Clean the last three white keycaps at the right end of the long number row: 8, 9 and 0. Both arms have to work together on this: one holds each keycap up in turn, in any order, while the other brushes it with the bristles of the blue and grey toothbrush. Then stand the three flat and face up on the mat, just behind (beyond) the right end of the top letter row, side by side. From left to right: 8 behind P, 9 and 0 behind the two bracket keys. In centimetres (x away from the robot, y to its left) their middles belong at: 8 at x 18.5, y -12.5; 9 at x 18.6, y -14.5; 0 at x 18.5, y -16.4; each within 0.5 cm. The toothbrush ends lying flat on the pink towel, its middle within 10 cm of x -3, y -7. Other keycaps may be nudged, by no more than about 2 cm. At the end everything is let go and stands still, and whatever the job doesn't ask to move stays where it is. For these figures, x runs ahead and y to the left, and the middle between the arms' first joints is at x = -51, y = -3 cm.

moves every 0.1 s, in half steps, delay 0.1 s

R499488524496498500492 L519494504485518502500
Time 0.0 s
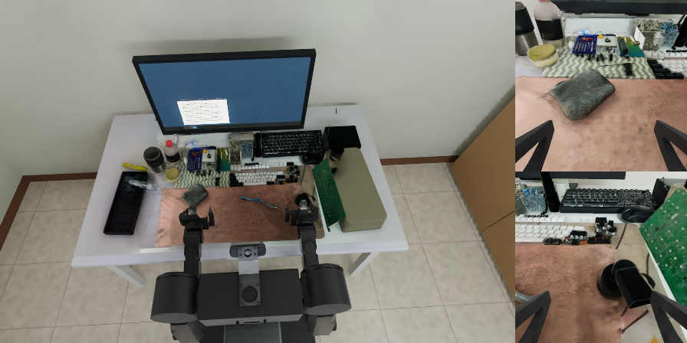C557 R543809408494539592600499508098e562805292 L432807402499540592600498501099e423804284

R498478550491494501492 L540486508471536502500
R497462575493492500486 L542462521475544509495
R503468576490494499491 L543450527479544511495
R499490567486494500485 L551464522475544513492
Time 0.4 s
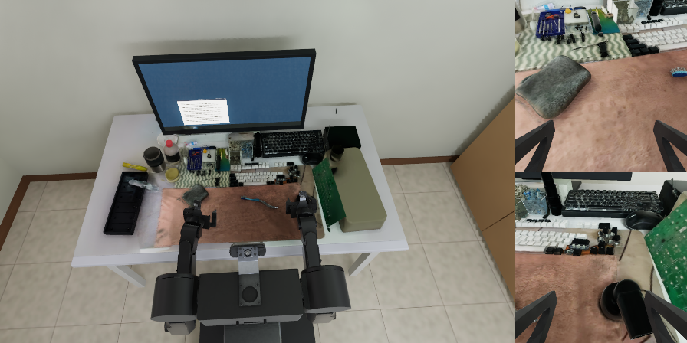C557 R543802418490544589599499512082e563804302 L440806403521558579597499475094e416802292

R496498566486492500491 L552474519475546516495
R497502568487492498486 L554482523476546518491
R500506568486494497491 L550492523478544521494
R495512567483494499485 L556496522478546521491
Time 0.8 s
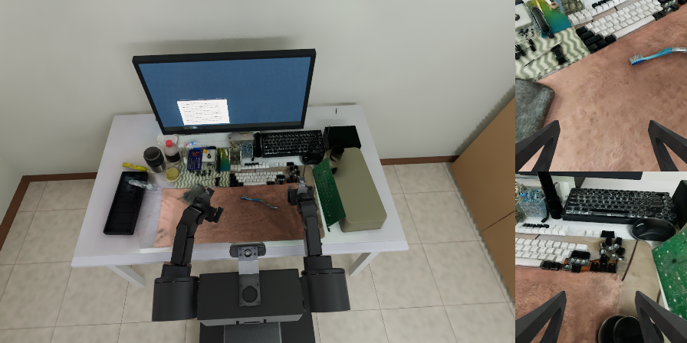C557 R541801431486551585599499517062e564801317 L452801405537574557583502444083e408796311

R490514567483494499490 L556500522477546524494
R488514568483494496485 L556498526482546528489e470434615
R487518567482492497490 L560500524484546527493e474422617
R484524564482492497485 L555508520488548533488
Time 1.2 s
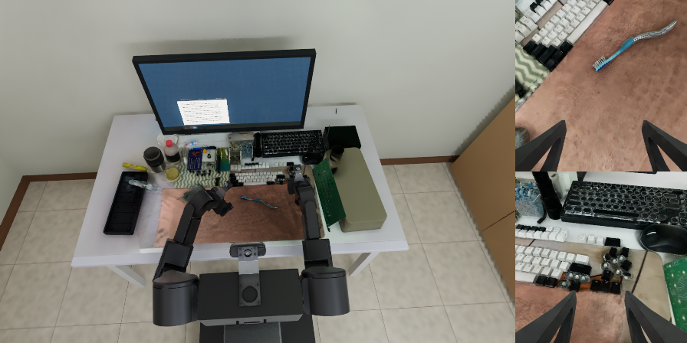C557 R537802445482560578597499523040e564795333 L467801409538587530553506416069e405784334

R487528562483494496491 L557510523491546534491
R491528546485496498492 L569512521491544531484e531424606
R493526530487498498500 L579508521494546532490e542416608
R495518515493500500500 L563508522498546539485
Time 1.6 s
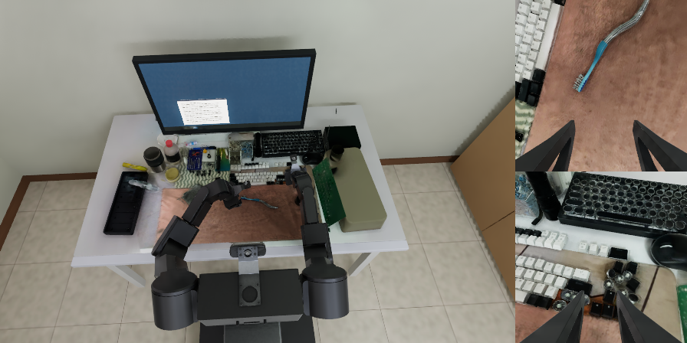C557 R536805453481565573597499526030e564790342 L477802411526595517524511404051e409772351

R496512505 L566510523496544535491
R496506500 L573516518494546532489e582414586
R494504501 L569514521495546529494e587402583
R494504501 L548508529501548528500
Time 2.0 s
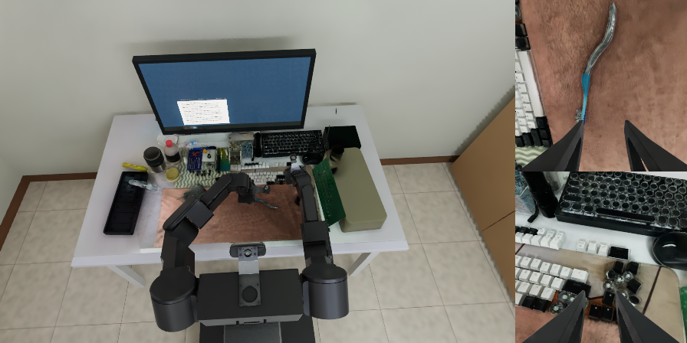C557 R536806453482566572597499526030e563790343 L492804414509599508481510402036e425756368

R494504501 L553508524501548516500
R494502501 L546514516503542508500
L536514513501538502500e557450523
L519518512500520500500e534462517
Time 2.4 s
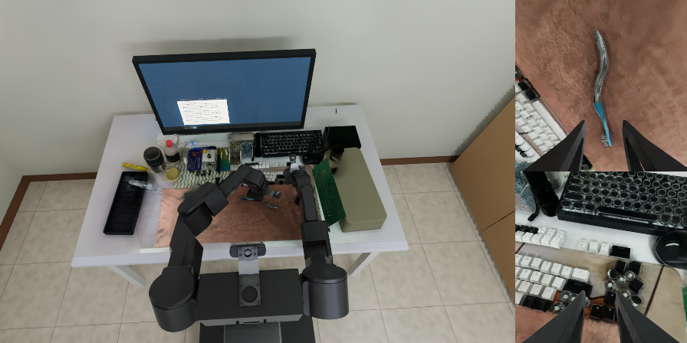C557 R535807453481567572597499526030e563790344 L501808415511599505453510412036e436747374

L502522518504502507500
L504520507
L503512498
L508506497
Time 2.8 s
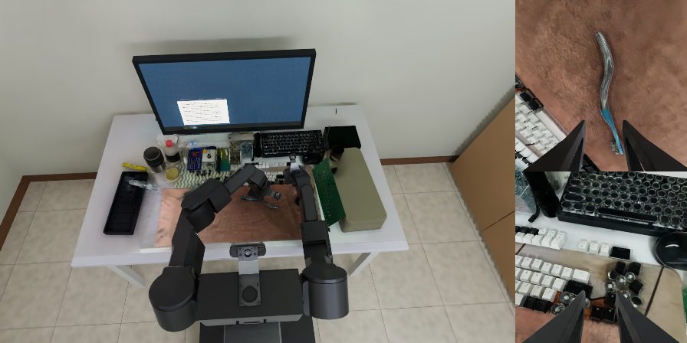C557 R535807453481567572597499526030e563789344 L501810418508599507452510413036e439744376

L508504497
L506504499
L506504499
L503502498
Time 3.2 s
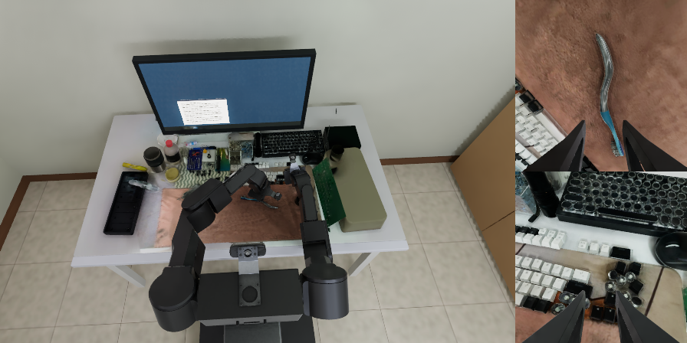C557 R535807453481567572597499526030e563789344 L501810418508599507452510413036e439744376

hold
hold
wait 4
L503520501
L504536500
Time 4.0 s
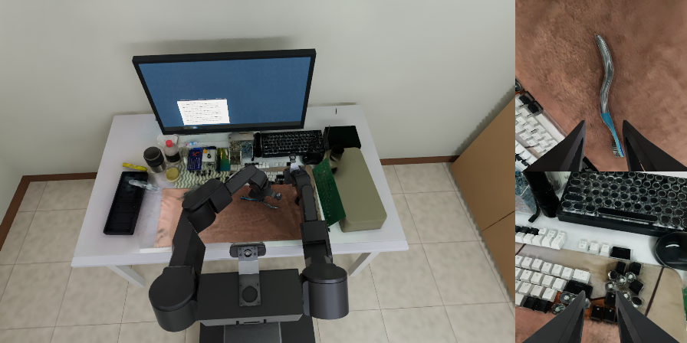C557 R535807453481567572597499526030e563789344 L502812418508599508452511413036e440745376

L503538493
L501530497
L500522504
L500520504
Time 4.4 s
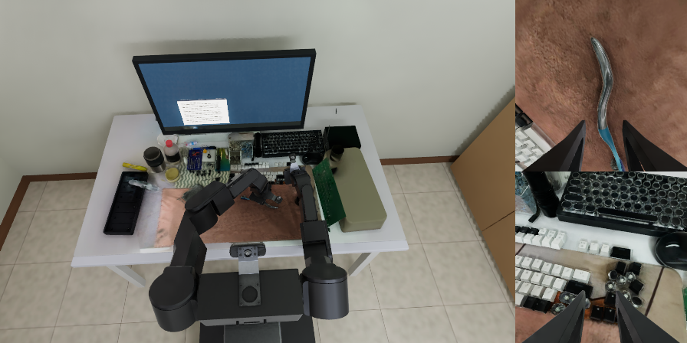C557 R535807453481567572597499526030e563789344 L502818418508599507452510413036e442746375

L501518502
L500516500e509490504
L499514503e509488504
L496510505
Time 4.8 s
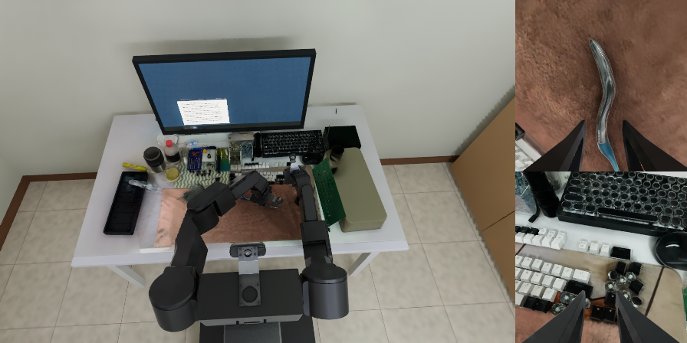C557 R535807453481567572597499526030e563789344 L503823416508600505452509413036e444746375

L498504513
L499502510
L496500509
L495500508503496501464
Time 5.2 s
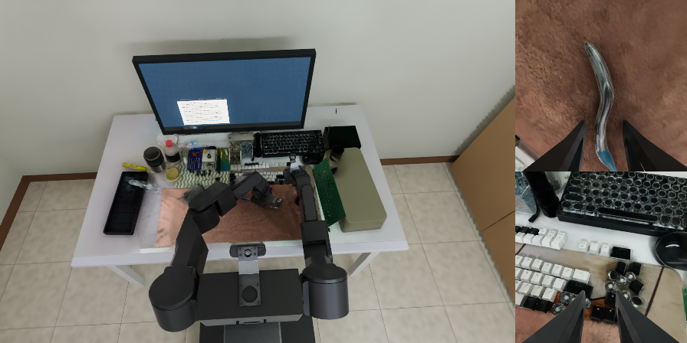C557 R535807453481567572597499526030e563789344 L503823417508599506451509413036e445745376

L495500508503496501464
L497500502500498500478
L498500501499500498490
L497500502499500498490
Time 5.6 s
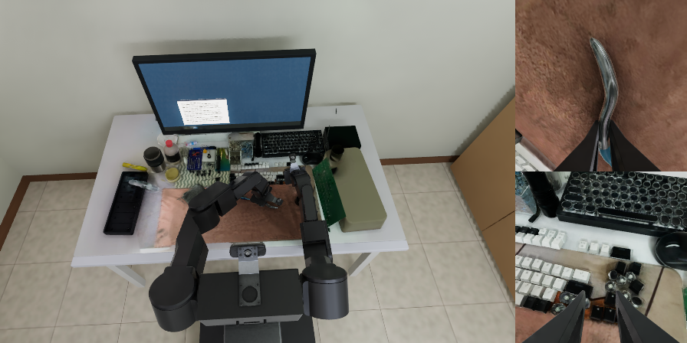C557 R535807453481567572597499526030e563789344 L503823418508599507452510413010e445745376

L497500502500498500490
L497500502
hold
hold
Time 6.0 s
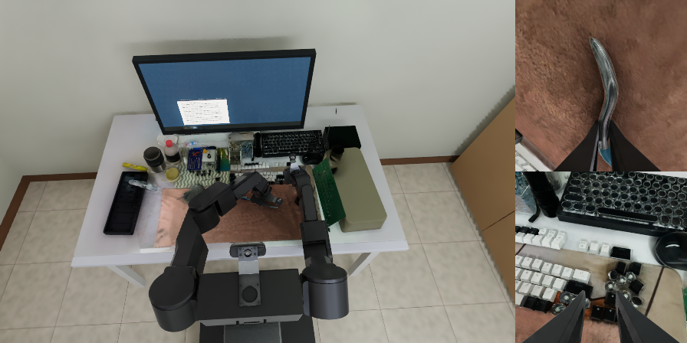C557 R535807453481567572597499526030e563789344 L503823418508599508452510413010e445745376

hold
L500478500
L497456499
L493434504500496496491
L485422507501494494491
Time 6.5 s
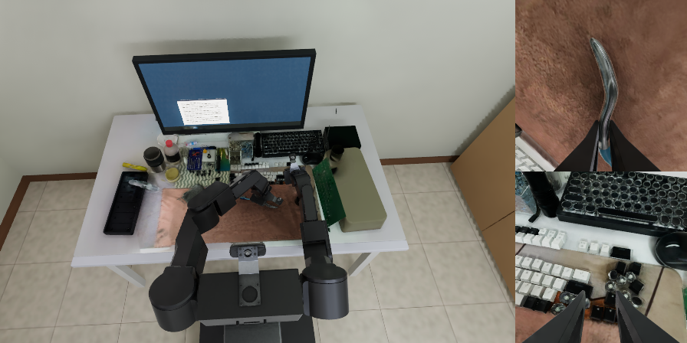C557 R535807453481567572597499526030e563789344 L502819416506600505455507411010e442745375

L470422516506480494490
L461424517506468494490
L455446511505466492490
L459466506505466492490
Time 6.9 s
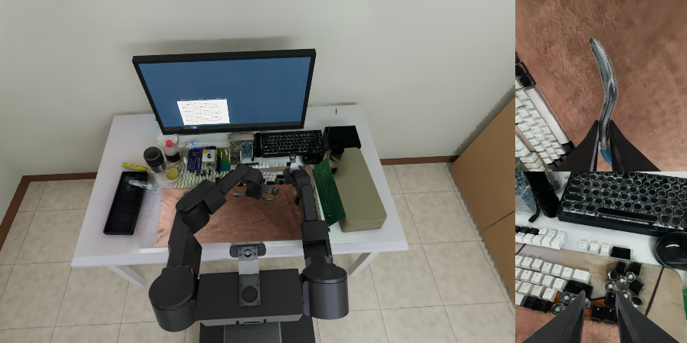C557 R535807453481567572597499526030e563789344 L494806420507599508476510403010e431746374

L464482499500466493490e442498489
L466484502500466493490e448488492
L457482510504468500490
L462476514505466497490
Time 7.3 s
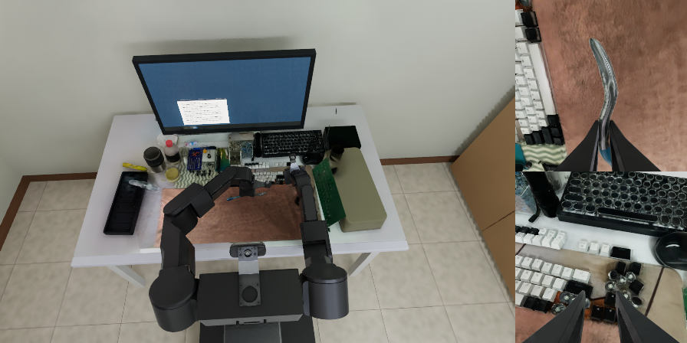C557 R535807453481567572597499526030e563789344 L485805421507599509505509401010e420747372

L470478512503466493491
L472484508500466493491e462486493
L469488507500466493491e465478496
L457486515503468501491
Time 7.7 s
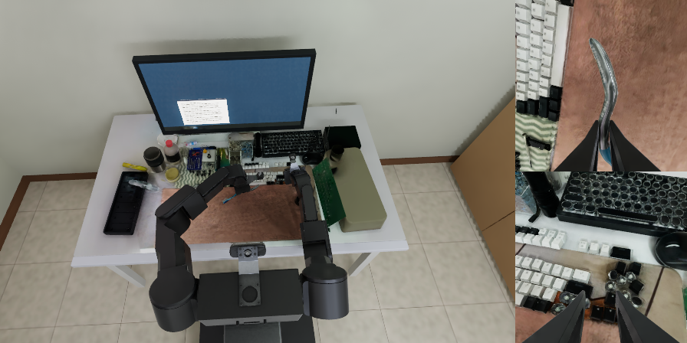C557 R535807453481567572597499526030e563789344 L477805424508599511536507407010e413747369

L464478518502466496491
L473478517503464493491
L473482514502464492491e474484495
L470490509500466493491e475480497
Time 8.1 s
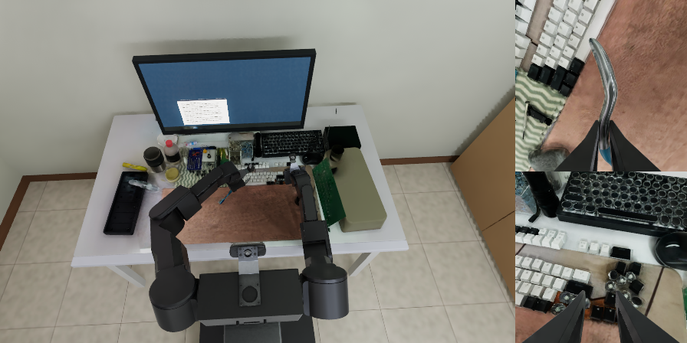C557 R535807453481567572597499526030e562789345 L471803427509599512562504422010e409746368

R480504522500504500500 L465490512502472503491
R461506543503508501500 L477478516504476500491
R439506554503508501500 L488476515504480495491
R458508531 L494478509504488495491e489472505
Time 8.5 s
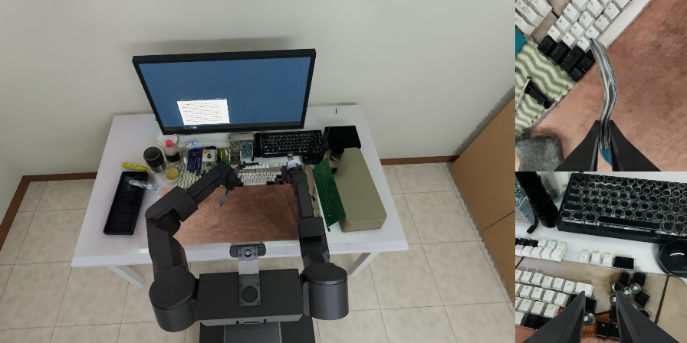C557 R527806461483564575598501521030e557786350 L466803429507599513575503434010e407744368

R466518528498504497500 L489482509502486496491e490468506
R471518541501508497500 L478482514505482504491
R452524548497508499500 L482480516503478498491
R455510530 L491486508503488498491
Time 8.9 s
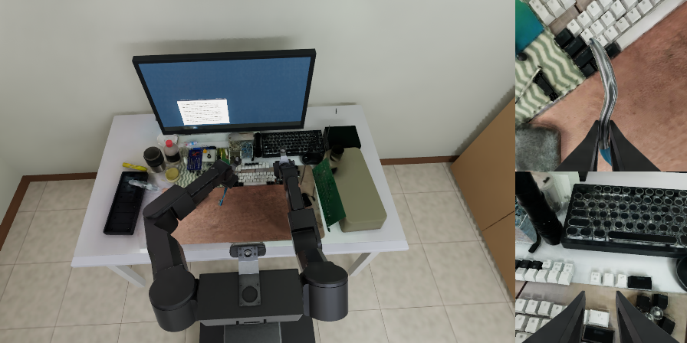C557 R519807469487563576599501516030e550781357 L462803431505599515584504445010e406742368

R459518525499504498500 L489484512502484496491e493478504
R471524530501508497500 L483486515502476496491e494474506
R473534524495506496500 L476484518504480502491
R462522519498504497500 L478482518503474498491
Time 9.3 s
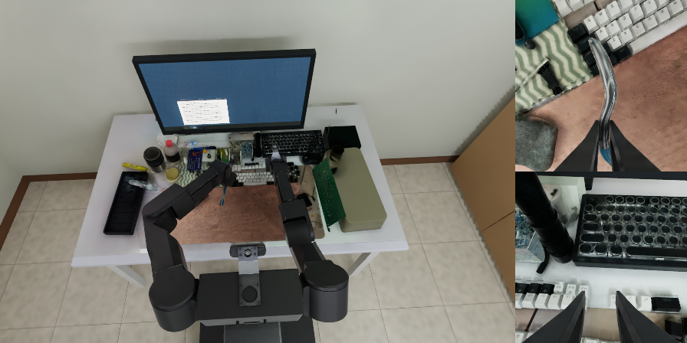C557 R514810474490562578599501512030e543775363 L460802433505599515590502457010e406741368

R471524511 L478486518502470496491
R483528503 L484488517501478497491
R497528495 L489490516501478497491e504482507
R502522492 L492490517501474494491e505480508
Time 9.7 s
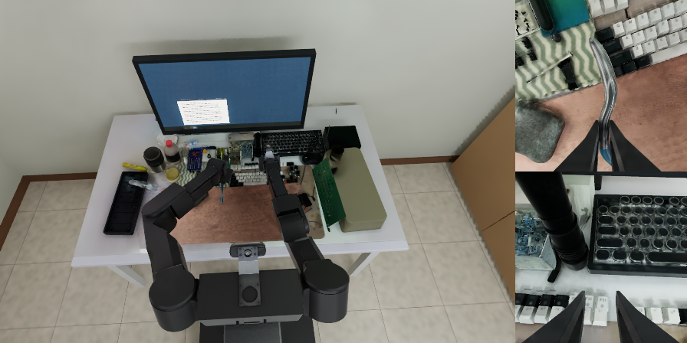C557 R509813476491563577599500511030e539771367 L456802435505599515597499476010e406740369

R498520489 L491486520504480500491
R497516492e507500500 L499484517504488500491
R498520489e509502499 L504486514503488498491
R508522490 L505486516504482495491
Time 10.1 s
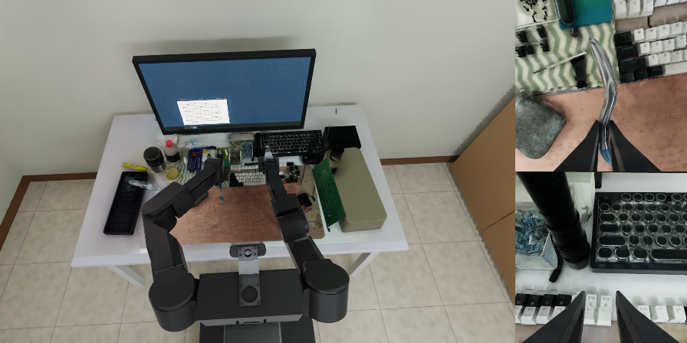C557 R506813475490562578599501512030e539771367 L453802437502599517600500491010e406740369

R518522491 L503486517503480493491
R520524490 L505488516503484493491e510488508
R517518494 L508490509502494496491e507486507
R518510498 L504488507
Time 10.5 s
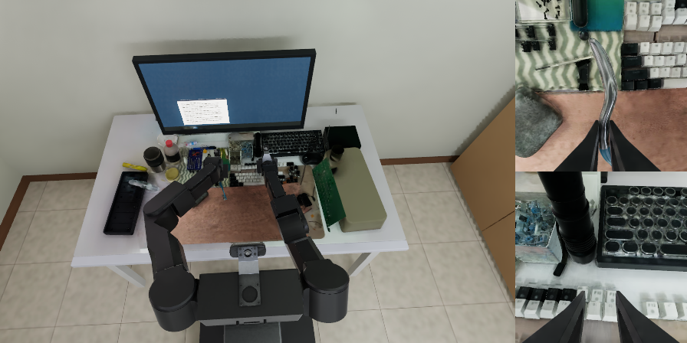C557 R506815474490563577599500512030e539771367 L453803438504598517600496501010e407740369

R518506498 L508484509
R518508498 L507484507
R518506498 L509486506
R513506499 L509486506
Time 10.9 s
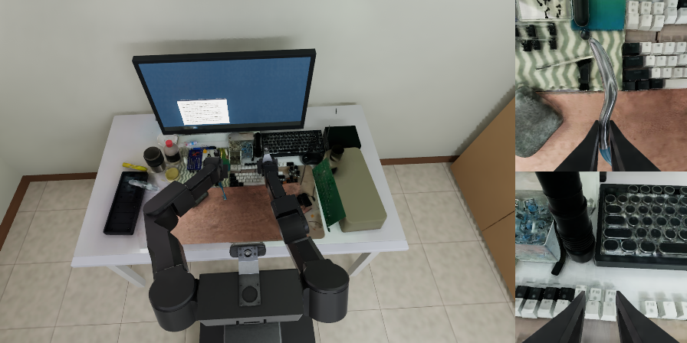C557 R508816474491563577599500511030e539771366 L453802439504598518600496501010e407739370

R506504499 L509488504
L507494503
L504498500
hold
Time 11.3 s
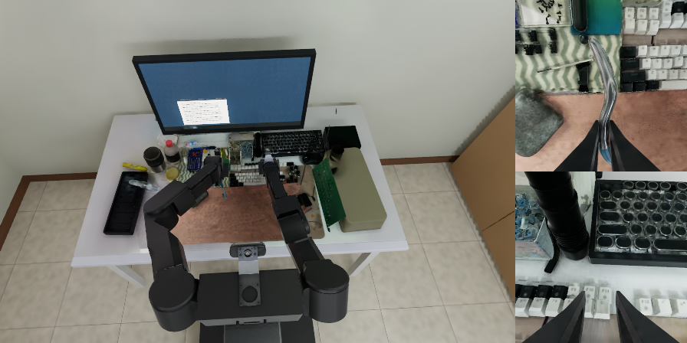C557 R508817474492563577599500511029e540772366 L453801439504598518600496500010e408738370

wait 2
R499504498501500502495
R500508496501500502495
R502516492500500500492
R502516492500500500492
R507516493501500502492
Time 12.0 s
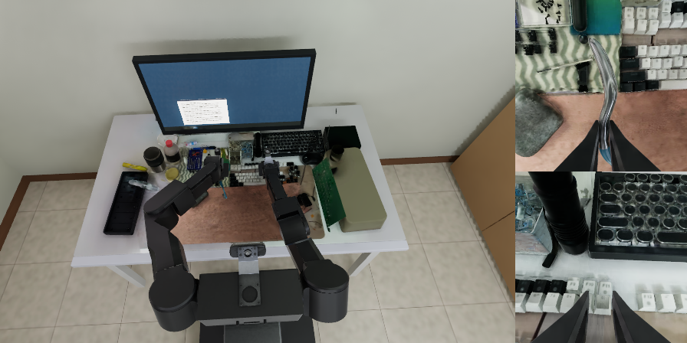C557 R508820473492563577599500511018e540773365 L453801439504598518600496500010e408738370

R512514493501500502492
R522512493500502500494
R526514493498502501495
R527514495
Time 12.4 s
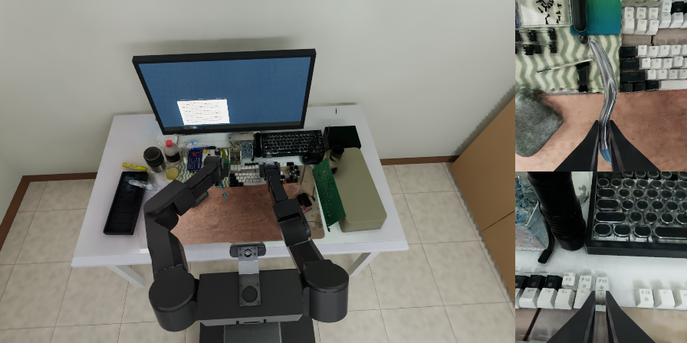C557 R510820472491562578599500512007e541774364 L453801439504598518600496500010e408738370

R530514495
R523512495
R517514494e515498502
R508512495e512496504
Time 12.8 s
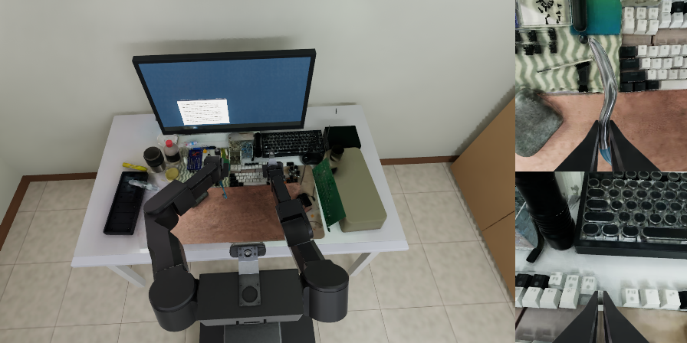C557 R513820472490562578599502511005e543775364 L453801439504598518600496500010e408738370

R508508497
R503492505
R503476512
R500476514
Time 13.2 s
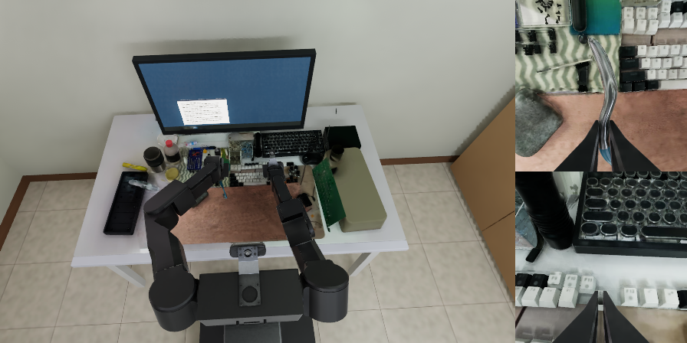C557 R513820472491563577599500512005e544774365 L453801439504598519600496500010e408738370

R492476514
R487484510500502500525
R483494503500500500525
R481500500498498501515
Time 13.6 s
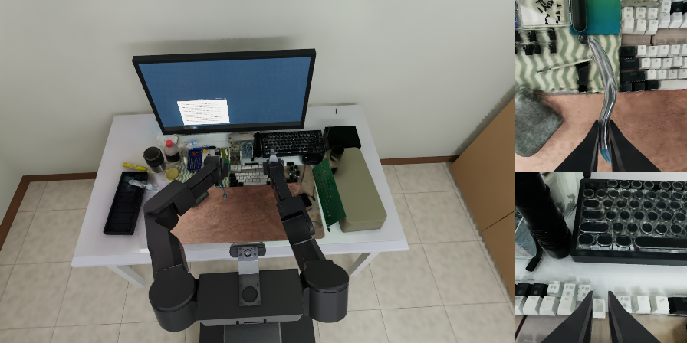C557 R514817474493562578599499510028e544772366 L453801439504598519600496500010e408738370

R483502499
R488502500
R488500500
R488498500
